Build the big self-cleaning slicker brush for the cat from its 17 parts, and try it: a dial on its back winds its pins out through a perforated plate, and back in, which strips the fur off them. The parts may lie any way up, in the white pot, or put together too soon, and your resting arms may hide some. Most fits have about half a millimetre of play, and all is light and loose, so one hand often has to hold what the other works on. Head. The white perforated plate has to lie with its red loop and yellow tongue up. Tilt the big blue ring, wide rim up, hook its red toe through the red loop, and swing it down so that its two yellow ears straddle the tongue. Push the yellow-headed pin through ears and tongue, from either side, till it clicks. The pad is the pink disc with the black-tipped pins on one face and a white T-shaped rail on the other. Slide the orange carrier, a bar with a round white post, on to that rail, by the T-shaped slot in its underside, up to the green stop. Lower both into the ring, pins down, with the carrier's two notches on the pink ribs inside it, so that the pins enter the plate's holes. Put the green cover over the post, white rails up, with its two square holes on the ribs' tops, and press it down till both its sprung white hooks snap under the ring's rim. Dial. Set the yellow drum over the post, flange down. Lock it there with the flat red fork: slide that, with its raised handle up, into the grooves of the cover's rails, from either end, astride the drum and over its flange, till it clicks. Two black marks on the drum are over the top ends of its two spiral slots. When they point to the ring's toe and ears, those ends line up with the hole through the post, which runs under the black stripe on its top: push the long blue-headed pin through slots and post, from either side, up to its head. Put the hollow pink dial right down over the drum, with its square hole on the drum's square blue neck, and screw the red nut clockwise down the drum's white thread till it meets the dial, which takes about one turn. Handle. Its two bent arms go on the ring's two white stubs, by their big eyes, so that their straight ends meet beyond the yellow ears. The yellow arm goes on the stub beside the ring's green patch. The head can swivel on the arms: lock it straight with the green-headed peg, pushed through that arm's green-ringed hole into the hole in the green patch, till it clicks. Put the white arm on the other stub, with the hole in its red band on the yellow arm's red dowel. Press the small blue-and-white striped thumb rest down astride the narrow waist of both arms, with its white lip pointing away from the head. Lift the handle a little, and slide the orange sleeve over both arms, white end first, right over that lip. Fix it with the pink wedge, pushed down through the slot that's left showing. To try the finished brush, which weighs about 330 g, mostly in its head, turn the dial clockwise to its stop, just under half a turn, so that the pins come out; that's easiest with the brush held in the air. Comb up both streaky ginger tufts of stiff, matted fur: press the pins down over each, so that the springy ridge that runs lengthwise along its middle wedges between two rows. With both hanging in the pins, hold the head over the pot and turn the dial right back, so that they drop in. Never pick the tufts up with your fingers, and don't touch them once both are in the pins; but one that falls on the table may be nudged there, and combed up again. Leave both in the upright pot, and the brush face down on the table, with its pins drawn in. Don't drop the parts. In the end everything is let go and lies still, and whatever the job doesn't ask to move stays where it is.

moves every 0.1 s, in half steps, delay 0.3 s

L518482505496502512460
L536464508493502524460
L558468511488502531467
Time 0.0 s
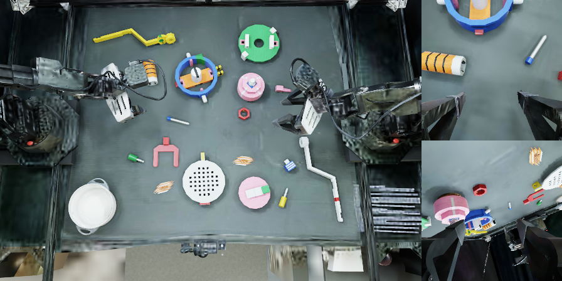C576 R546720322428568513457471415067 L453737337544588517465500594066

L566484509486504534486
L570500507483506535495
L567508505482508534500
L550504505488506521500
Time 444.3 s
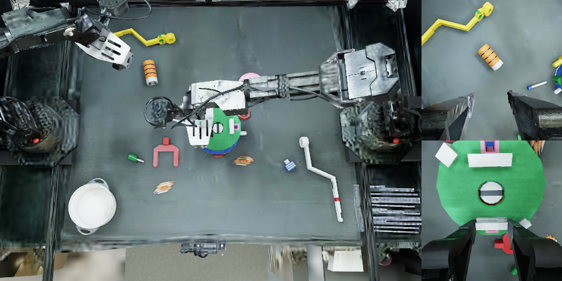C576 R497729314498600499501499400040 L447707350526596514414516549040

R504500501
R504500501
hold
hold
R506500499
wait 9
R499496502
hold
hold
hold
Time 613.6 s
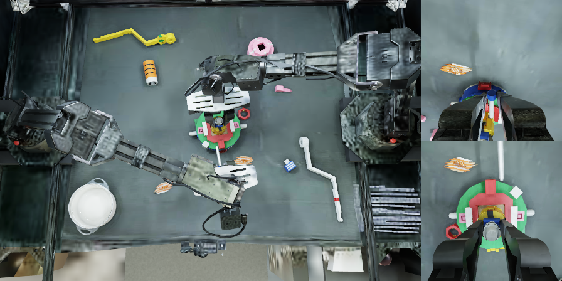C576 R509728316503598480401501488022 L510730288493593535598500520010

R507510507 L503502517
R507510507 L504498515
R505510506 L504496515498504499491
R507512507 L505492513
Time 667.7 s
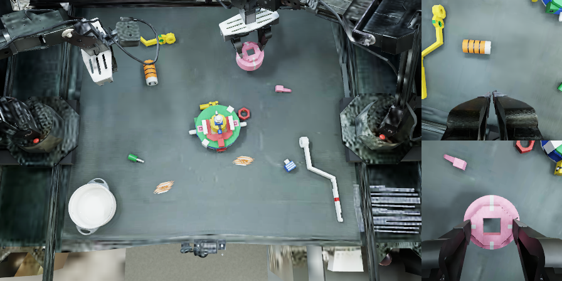C576 R529725366510597477406502467051 L442709346519598504472502596000

R460456453505504506490
R462456449503504507490
R464452443503508507490
R459446436503510507490
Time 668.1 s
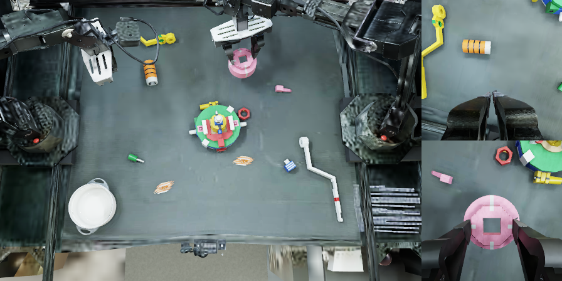C576 R523721357509597477404502472051 L442709346519598504472502596000

R468454448503504507490
R471454446500504507490
R472452442501508506490
R467444431501510506490
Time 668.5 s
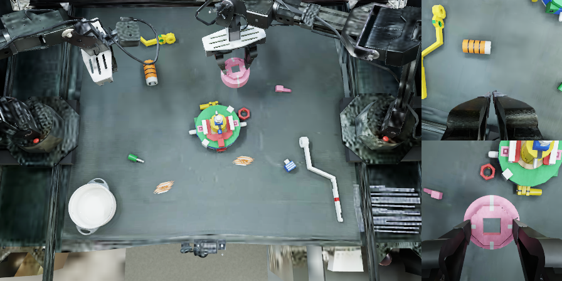C576 R518717348508597477403502477051 L442709346519598504472502596000

R475454444503504507490
R477454442500502507490
R480452438500506507490
R477446431500508507490
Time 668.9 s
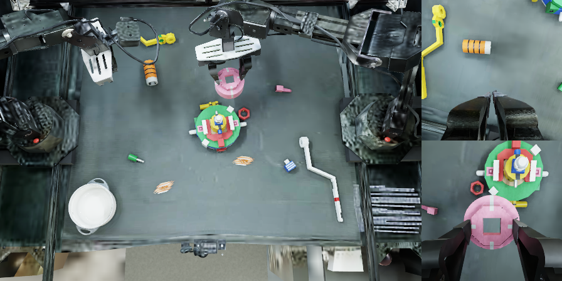C576 R515713338507597476402503481051 L442709346519598504472502596000

R484456443501504506490
R486466447499502504490
R487472452499504504490
R489474453498506506490
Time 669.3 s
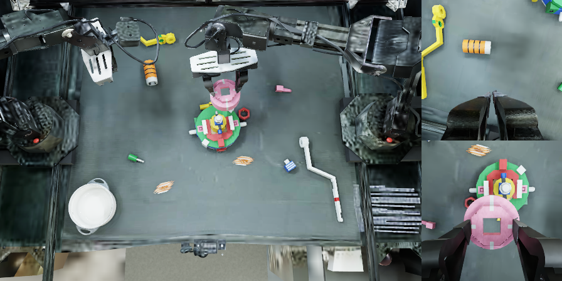C576 R512708328506597475401502486051 L442709346519598504472502596000

R489474456500504507490
R491476467501502506490
R495490482
R498496489
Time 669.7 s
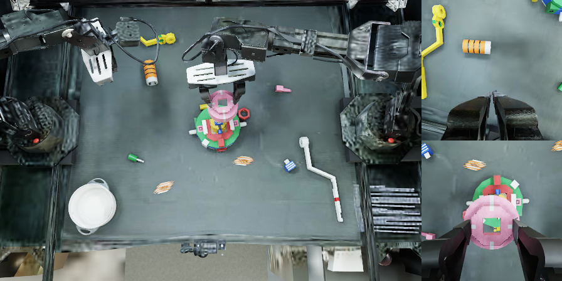C576 R510707322505597474401502489051 L442709346519598504472502596000

R499500494
R501504496
R503506495
R502508494
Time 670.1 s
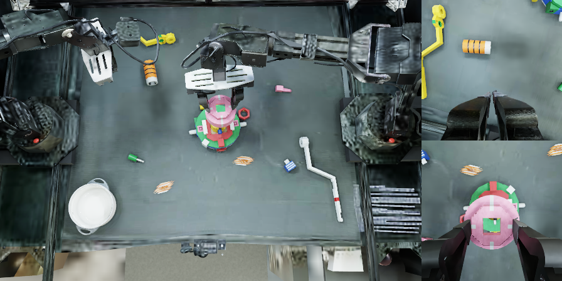C576 R509708320504597475401502489051 L442709346519598504472502596000

R503502495
R502498494
R502496494
R502492494
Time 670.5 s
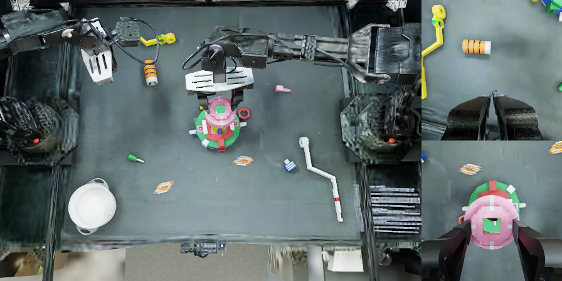C576 R509710320504597475400501490051 L442709346519598504472502596000

R502494494
R503494495
R502492497
R503494495
R502494494
R502494494
R502492494
R502494494
R502492494
R502492494
R503492492
R502492494
R502492494
R503494495
R502492494
R502492494
R502492494
R502492494
R501490496
R502494494
R502492494
R502490494
R500500493
R502506494
R500514493501496503490
R501516491
R501520491
R500520490
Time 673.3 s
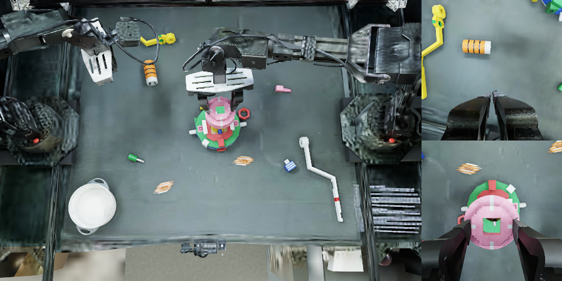C576 R509711320503597475400501490051 L442709346519598504472502596000

R501520491
R502520489500496500490
R501516491
R501518491
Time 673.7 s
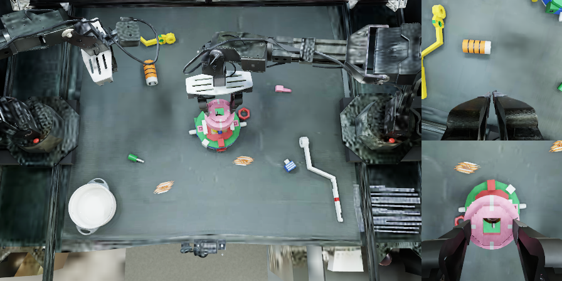C576 R509715319502597475401500490051 L442709346519598504472502596000

R501518491
R501516491500496500490
R503510492
R503506492
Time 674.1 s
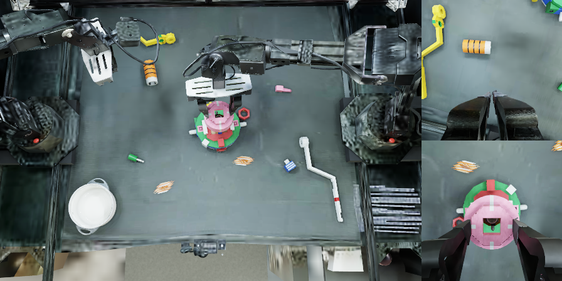C576 R509717319502597476401500489051 L442709346519598504472502596000

R503504492
R505502493
R505502493
R503504492
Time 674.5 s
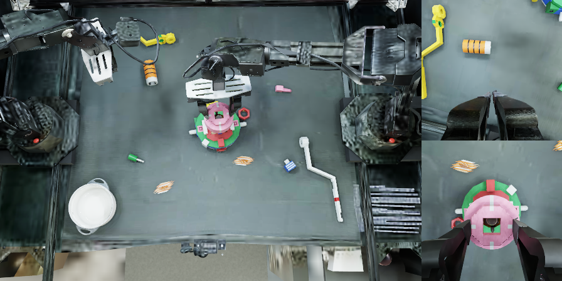C576 R509718319502597475401499488051 L442709346519598504472502596000

R503502492
R502502494
R502500494
R502500494
R502502494
R502500494
R503502495
R503500492
R502498494
R502502494
R502500494
R503500492
R503500492
R503500492
R502500494
R502500494
R503500492
R502500494
R502500494
R501500491
R501500491497498501490
R502498489
R501498491
R503502492
R503502492
R502498494
R501500496
R502498494
R502500494
R502498494
R502500494
R503500492
R502498494
R502498494
R503500492
R502500494
R501500496
R503498492
R503500492
R503500492
R502498494
R502498494
R502500494
R502498494
R502498494
R502500494
hold
R502500494
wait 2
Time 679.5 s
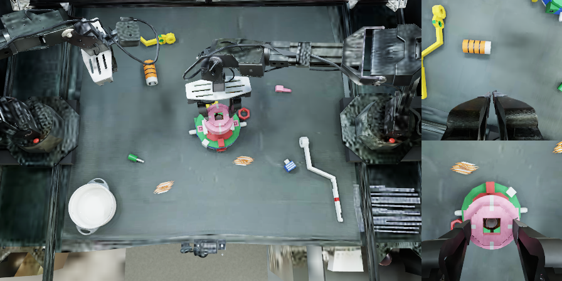C576 R509719318502597475401499488051 L442709346519598504472502596000

hold
R499500504
R500500507502500501490
R498500506
R499500504
hold
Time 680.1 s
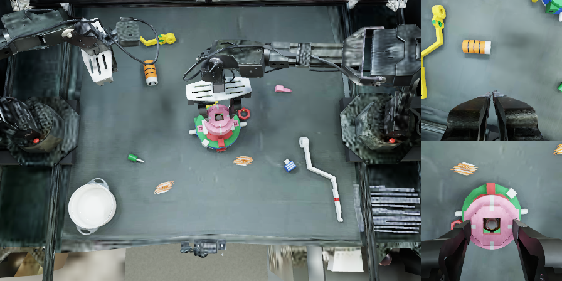C576 R509719318503597475401499487051 L442709346519598504472502596000

hold
R499498504
R499498504
hold
R499498504
hold
R499496504
R499496504
R499496504
R498496503
R498496503
R498498503
hold
R499498504
hold
R499496502
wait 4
R501504503
R501508503501500498490
R501510498
R501514498
R501516498
R501518498
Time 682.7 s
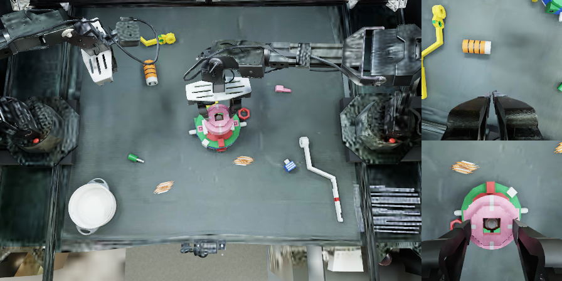C576 R509719318502597476401499487051 L442709346519598504472502596000

R503520499
R503520499
R503516499
R501514498
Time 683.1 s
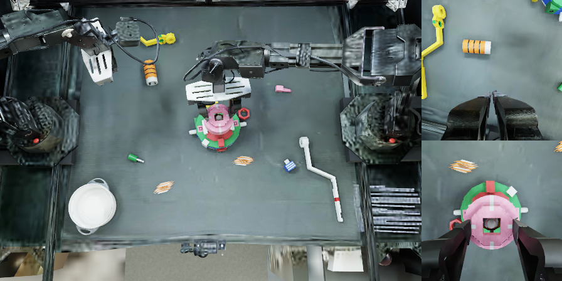C576 R508720318502597476401498487051 L442709346519598504472502596000

R503514499
R503514499
R503514499
R503514499
R501514498
R503514499
R501514498
R501510498
R503510499
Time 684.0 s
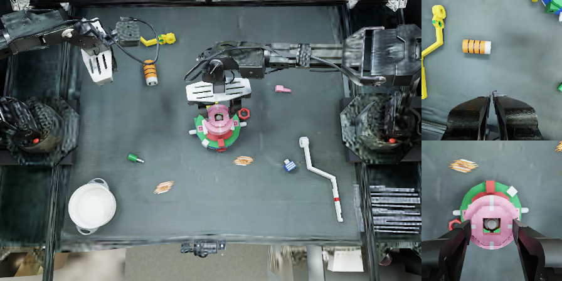C576 R509721318502597476401499487051 L442709346519598504472502596000

R500508500
R501510498
R503510499
R501508498
R501508498
R501508498
R501508498
R501506498
R501508498
R501506498
hold
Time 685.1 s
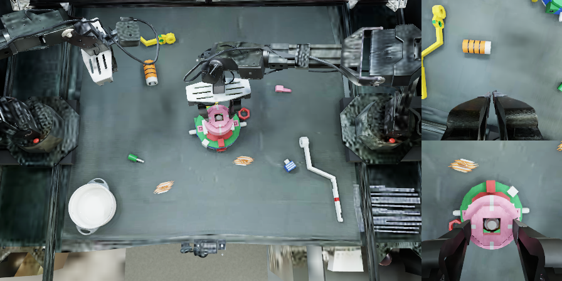C576 R509721318502597476401499487051 L442709346519598504472502596000

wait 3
R501508498499500497490
R499512497
R499514497
R498514496
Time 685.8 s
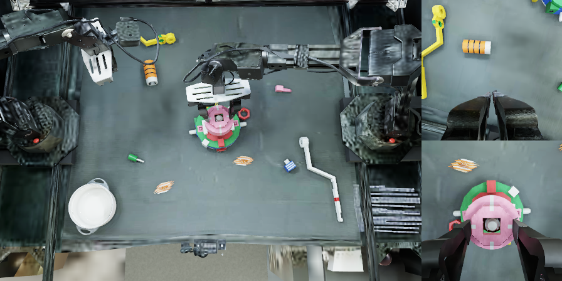C576 R509722318503597476401500487051 L442709346519598504472502596000

R499512497
R501512496
R502512497
R501514498498500499490
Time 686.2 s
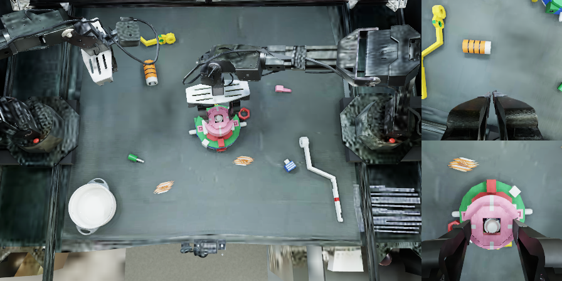C576 R509725318504597476401500487051 L442709346519598504472502596000

R499514497
R501512498
R500514500
R500514500
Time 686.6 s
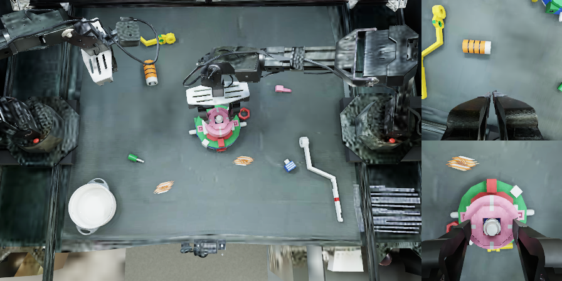C576 R509727318504597475401501487051 L442709346519598504472502596000

R501510498
R503510499
R500500500
hold
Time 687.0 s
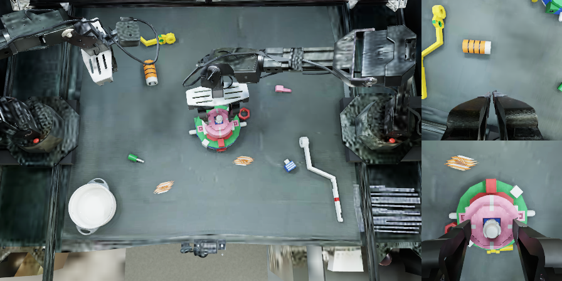C576 R509728318504597475401500487051 L442709346519598504472502596000

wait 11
R500500500500500500514
R500502500500500500513
R499500502500500500511
hold
hold
hold
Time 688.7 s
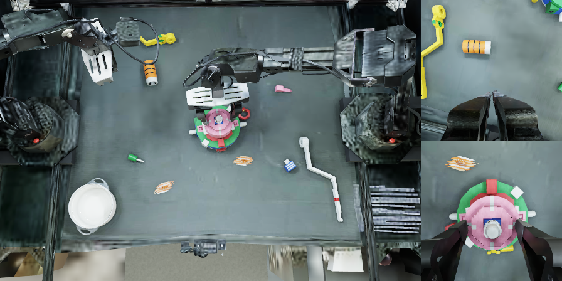C576 R509728318504597475401501487062 L442709346519598504472502596000

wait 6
R499480504
R500458507
R502440511502506501500
R503428517503512502500
R511436522507528505500
R520452528509538504500
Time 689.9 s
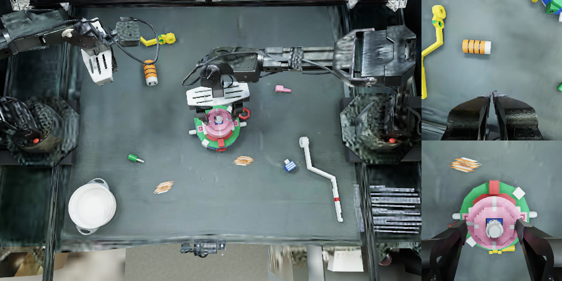C576 R510726318507596475401504486062 L442709346519598504472502596000

R528468529511544502500
R534478528512546501500
R535480527513546499500
R535480527513546499500
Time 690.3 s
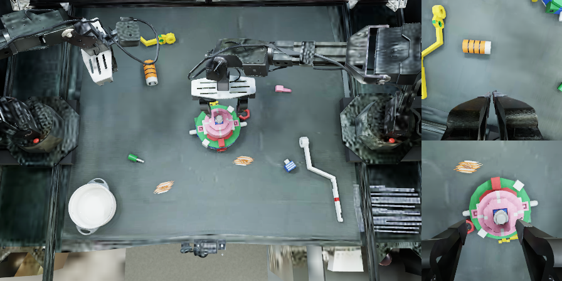C576 R513720321504597478400505506063 L442709346519598504472502596000

R535480527513544499500
R537482528512544501500
R537488528513544499500
R537492528513546499500
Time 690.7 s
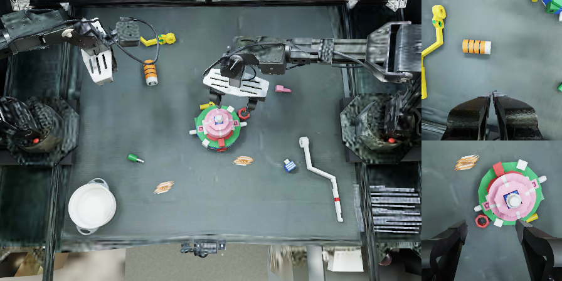C576 R520718324502599484406507533063 L442709346519598504472502596000

R532502524513546499500
R530514520511544498500
R525530517511544498500
R521542515511544498500
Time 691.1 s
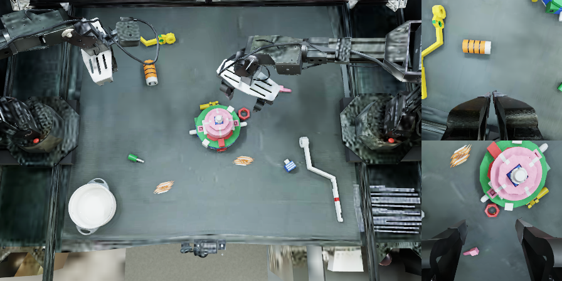C576 R526719327500600490419506558063 L442709346519598504472502596000

R515550513511540498500
R513554509511536498500
R511540502507522497500
R506538499504510498500
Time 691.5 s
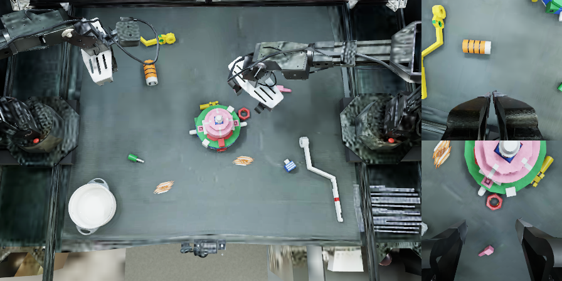C576 R529726330501600497438503579063 L442709346519598504472502596000

R502540497
R501532498
R499528497
R499528497
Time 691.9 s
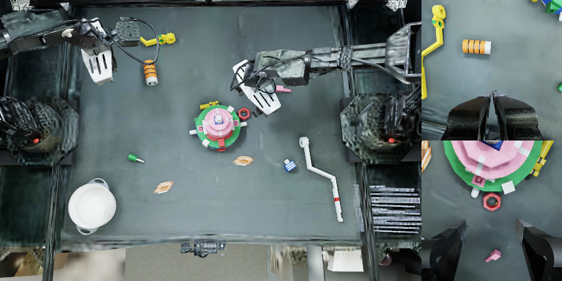C576 R530732331501600500446501584063 L442709346519598504472502596000

R501528498
R502518497
R504516498
R503518495
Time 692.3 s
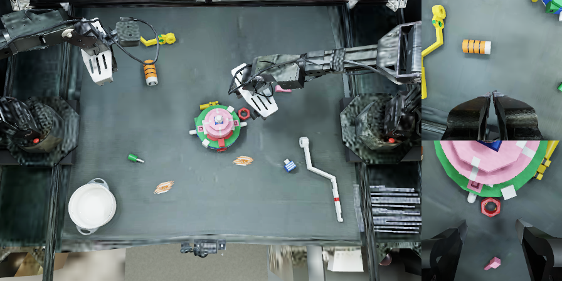C576 R529737331501600500446501584063 L442709346519598504472502596000

R502520497
R502520497
R501518498
R502512497
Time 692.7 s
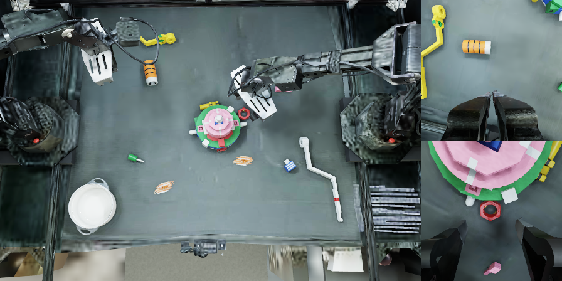C576 R529739330501600500447501585063 L442709346519598504472502596000

R505508496
R505504496
R504504498
R504502498
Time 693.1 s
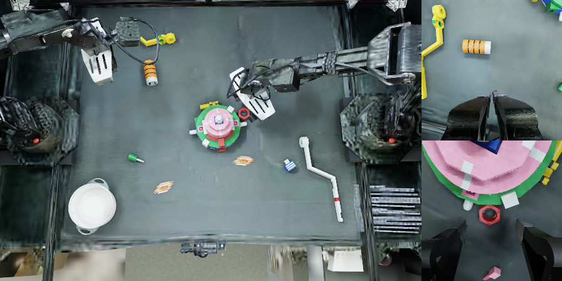C576 R528741330501600500447501585063 L442709346519598504472502596000

R505502496
R504502498
R504502498
R504502498
R504502498
R504502498
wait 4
R503500499500502500481
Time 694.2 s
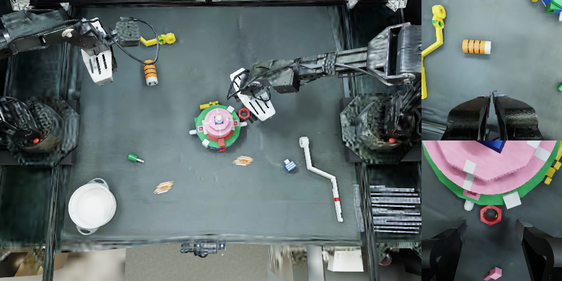C576 R529742330502600500447501585063 L442709346519598504472502596000

R503500499500502500481
R500498500500500500488
R497498501
hold
hold
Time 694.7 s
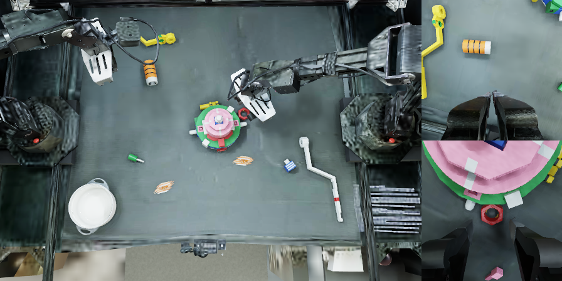C576 R529742330502600500447501585044 L442709346519598504472502596000

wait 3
R499506502
R500516500
R499518502
R503520499
R504520501
R504520501
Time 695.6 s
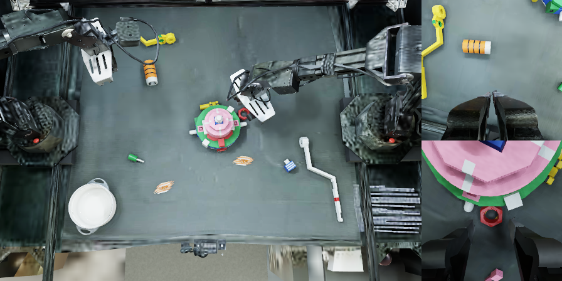C576 R529744330502600500447501585044 L442709346519598504472502596000

R503514502
R502510501
R503510502
R503510502
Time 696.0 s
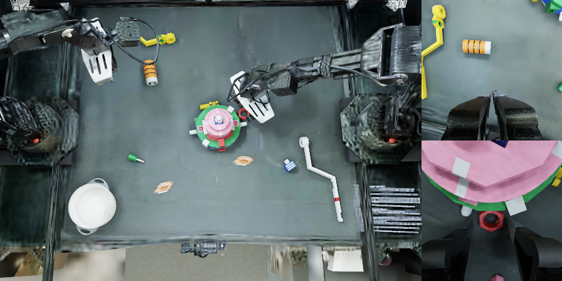C576 R529746330501600500447501585044 L442709346519598504472502596000

R503510502
R503508502
R503504502
R504502501
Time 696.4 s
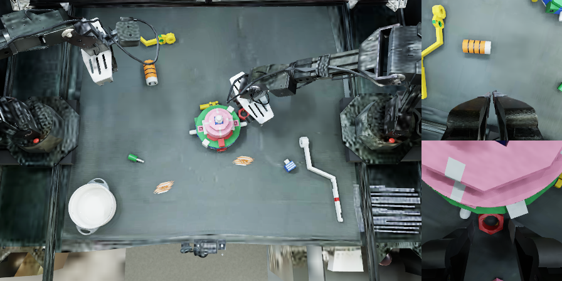C576 R529748330501600500447501585044 L442709346519598504472502596000

R503502502
R503502502
R504504501
R504502501
R504502501
R504502501
R503502502
R504502501
R504502501
R504502501
R504502501
R504502501
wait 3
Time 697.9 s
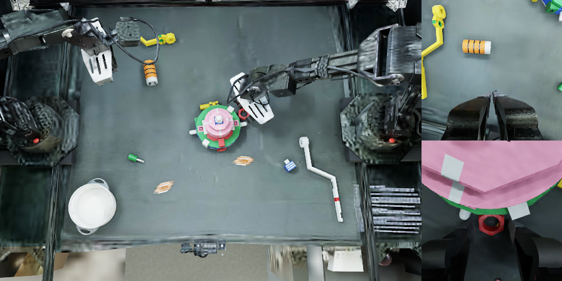C576 R529748330502600500447501585044 L442709346519598504472502596000

hold
R499500502500502500460
R501500503500502500460
R500500500500500500470
R499500502500500500470
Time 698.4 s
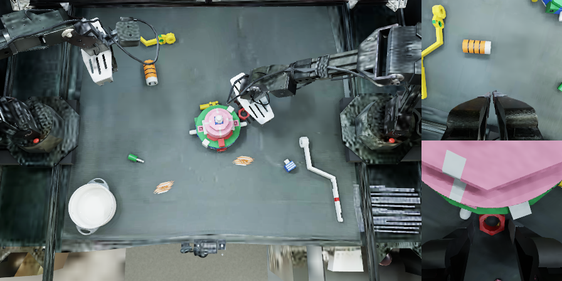C576 R529748330502600500447501585031 L442709346519598504472502596000

R500500500500502500470
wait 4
R503476502
R506454502
R505428503500492500490
R501412506501484503490
R494408508501472506490
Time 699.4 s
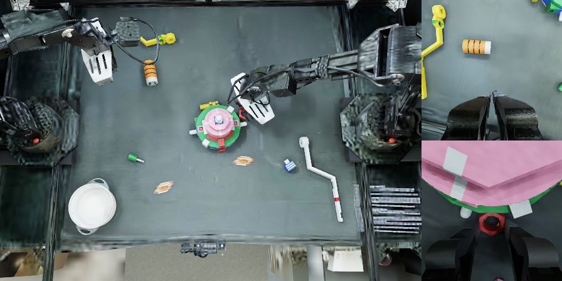C576 R531746330503600500447502585031 L442709346519598504472502596000

R493410510501464506490
R492416509501460506490
R490418508501458506490
R485426504501458506490
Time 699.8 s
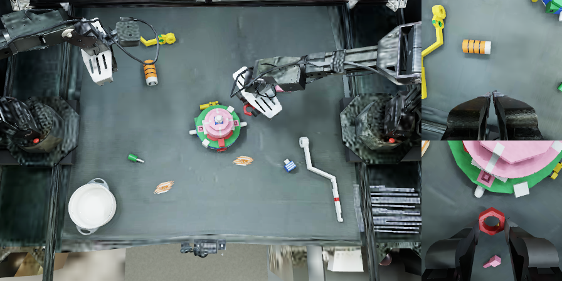C576 R532734330504600500435503576031 L442709346519598504472502596000

R480436501499458504490
R473448496501458506490
R470456491501458506490
R465464488501458506490
